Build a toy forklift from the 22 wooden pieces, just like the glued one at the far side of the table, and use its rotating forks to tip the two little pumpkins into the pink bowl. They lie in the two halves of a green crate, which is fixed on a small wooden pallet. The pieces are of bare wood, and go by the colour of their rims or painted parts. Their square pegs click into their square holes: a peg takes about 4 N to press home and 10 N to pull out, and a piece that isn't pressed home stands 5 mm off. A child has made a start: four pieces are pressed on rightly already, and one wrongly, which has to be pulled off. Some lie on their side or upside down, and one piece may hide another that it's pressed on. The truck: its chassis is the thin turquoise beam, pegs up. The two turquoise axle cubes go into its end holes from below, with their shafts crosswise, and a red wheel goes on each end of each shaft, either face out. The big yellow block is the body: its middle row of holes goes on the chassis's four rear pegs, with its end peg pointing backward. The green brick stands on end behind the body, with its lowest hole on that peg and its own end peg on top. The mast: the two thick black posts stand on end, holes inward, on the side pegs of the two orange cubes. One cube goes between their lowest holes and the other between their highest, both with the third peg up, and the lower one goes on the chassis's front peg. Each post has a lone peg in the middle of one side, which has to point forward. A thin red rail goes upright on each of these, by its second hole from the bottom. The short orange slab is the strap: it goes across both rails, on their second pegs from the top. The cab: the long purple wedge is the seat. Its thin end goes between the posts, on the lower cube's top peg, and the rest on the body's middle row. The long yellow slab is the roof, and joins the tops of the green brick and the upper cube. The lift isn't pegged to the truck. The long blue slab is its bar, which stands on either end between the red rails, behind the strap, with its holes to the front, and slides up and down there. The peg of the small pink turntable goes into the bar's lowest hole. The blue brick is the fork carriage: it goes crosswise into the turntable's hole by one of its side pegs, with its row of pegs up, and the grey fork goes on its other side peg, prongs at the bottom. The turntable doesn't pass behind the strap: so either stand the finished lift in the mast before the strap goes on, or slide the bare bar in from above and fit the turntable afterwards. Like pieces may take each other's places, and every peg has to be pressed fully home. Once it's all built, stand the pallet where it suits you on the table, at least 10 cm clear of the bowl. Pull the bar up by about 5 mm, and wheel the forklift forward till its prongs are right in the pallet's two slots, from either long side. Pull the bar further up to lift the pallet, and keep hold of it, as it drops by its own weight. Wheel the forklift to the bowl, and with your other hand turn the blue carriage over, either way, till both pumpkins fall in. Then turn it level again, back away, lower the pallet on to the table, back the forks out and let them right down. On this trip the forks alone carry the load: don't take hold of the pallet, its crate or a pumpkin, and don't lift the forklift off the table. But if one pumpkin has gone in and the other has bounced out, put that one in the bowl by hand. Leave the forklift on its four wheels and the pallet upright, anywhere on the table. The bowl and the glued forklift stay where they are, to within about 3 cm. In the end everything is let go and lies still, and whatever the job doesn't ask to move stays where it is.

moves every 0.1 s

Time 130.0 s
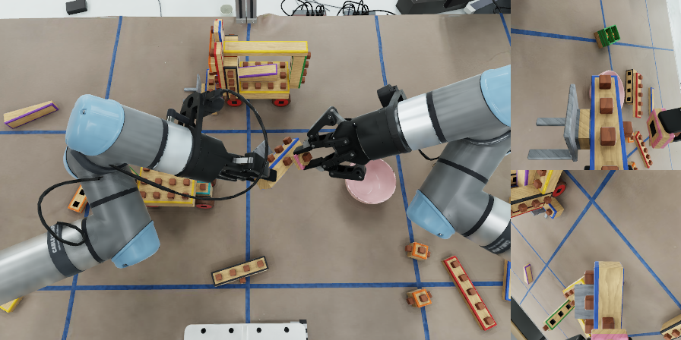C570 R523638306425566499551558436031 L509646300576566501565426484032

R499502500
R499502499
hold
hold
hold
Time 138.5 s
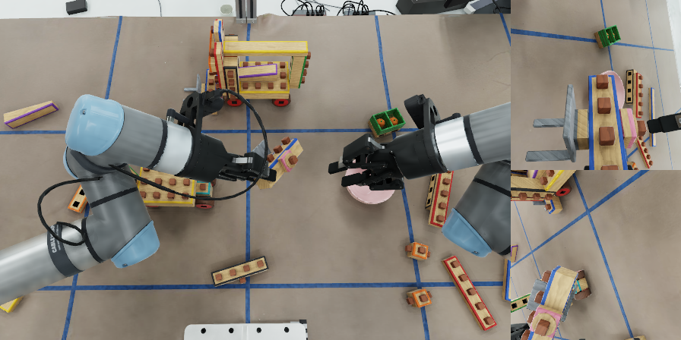C570 R544649300429570500567569473045 L509646300575566501565426484032

R589551454547457490500
R590552453548456490500
R591552453548455490500
R591552453548455489500
R592552453548455489500
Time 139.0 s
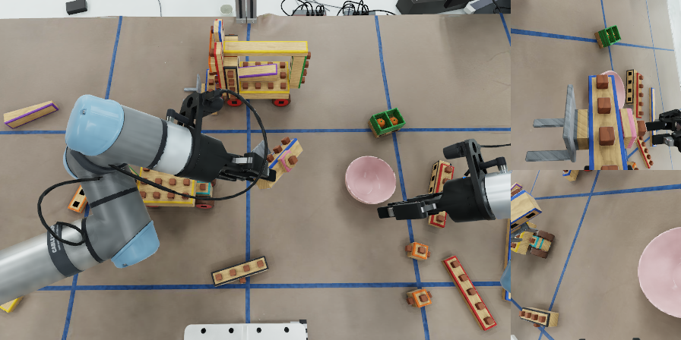C570 R568664288434575505572561533045 L508646300575566501565426484032

R593553453548456489500
R593554454548456489500
R588550456546458490500
R584547459543460491500
R568537466535468492500
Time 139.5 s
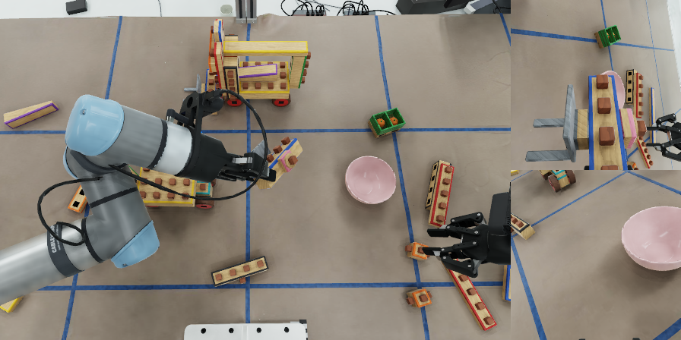C570 R597681273438577515547520586045 L508646300575566501565426484032

R554529473528475494500
R536518482518483496500
R522511489511490498500
R512505494506494499500
R506503496503497499500
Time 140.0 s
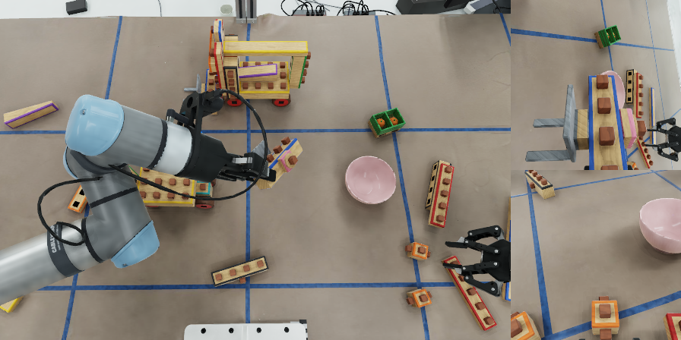C570 R608687268439576519532502595045 L508646300575566501565426484032

R503501498
R501500498
hold
hold
hold
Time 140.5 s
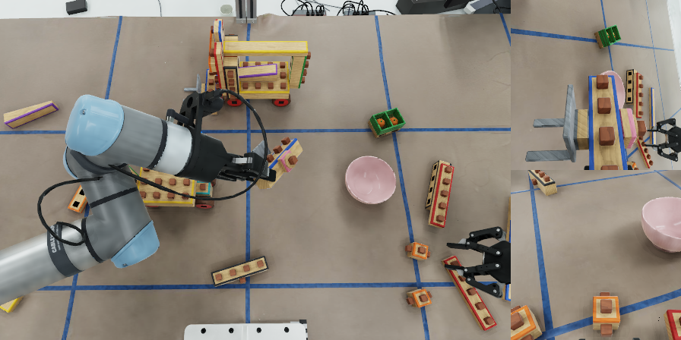C570 R609687268439577520530500595045 L508646300575566501565426484032

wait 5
R495503503 L501500500501501500490
R489504504 L502500499502503500490
R474511509 L506502496507511498490
R461517514 L510504493512519496490
R463524513 L517510488519531493490
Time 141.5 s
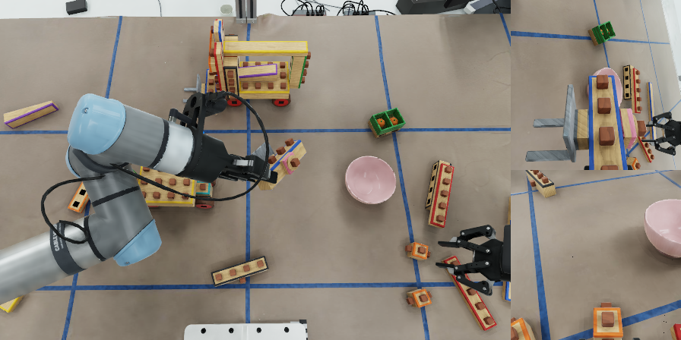C570 R604689269439577519531500595045 L510647299576565498562426475032

R470530511 L521516484525541491490
R480527507 L525524481530549489490
R488522504 L527530478534554488490
R494515502 L528537477536557487490
R497509501 L529542477537559487490
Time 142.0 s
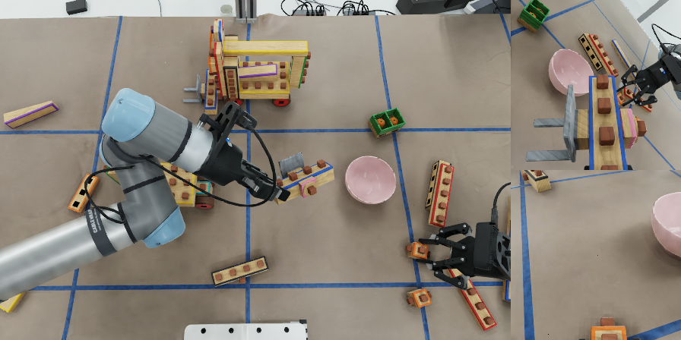C570 R598696271439577520531500595045 L517654294577560479531436429032

R498504500 L529546476537560487490
R499502500 L530548475536560487490
L529550475536560487490
L529551475536560487490
L529556475536560487490
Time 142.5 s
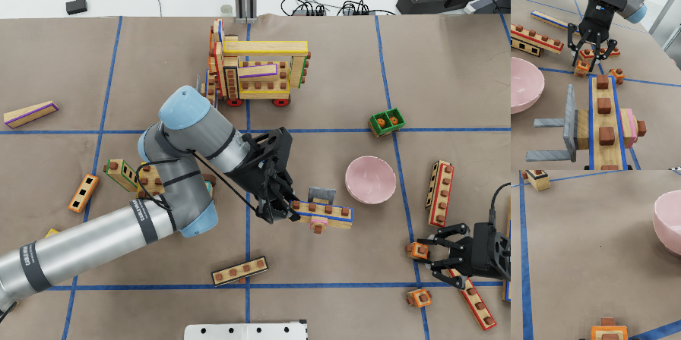C570 R598697271439577520531500595045 L525668287565564458472468409032

L529560475536561487490
L528563476534558487490
L527565477533556488490
L522557480527547490490
L517548484522537492490
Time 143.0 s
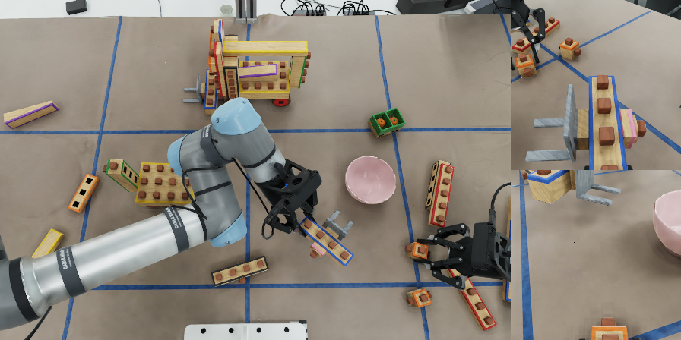C570 R598697271439577520531500595045 L533684281548573450427501431032

L511538488515525495490
L507529492509515497490
L504524495504508498490
L503521497502504499490
L502517498
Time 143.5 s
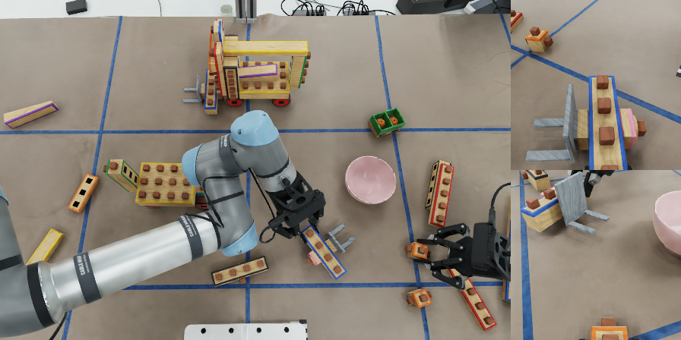C570 R598697271439577520530500595045 L534693279542576450417510445032

L502513498
L501510498
L501508498
L501506498
L501505498
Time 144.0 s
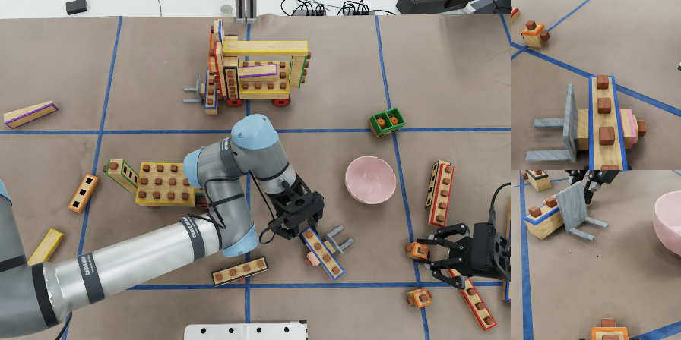C570 R597697271439577520530500595045 L534696279542576450417510446032

L502504498
L502503498
L502502499
L502501499
L501501499
